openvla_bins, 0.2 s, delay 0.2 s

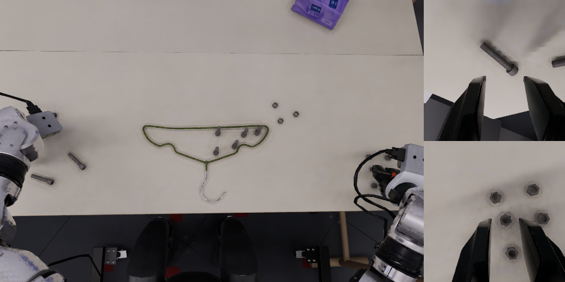R 377 64 701, 8 -34 94, 97 22 0, 25. L -418 27 671, -43 32 85, 59 81 -1, 34. Camera 719, 5 -25 -97

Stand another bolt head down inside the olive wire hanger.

128 128 128 128 128 128 77 128 128 128 128 128 128 108
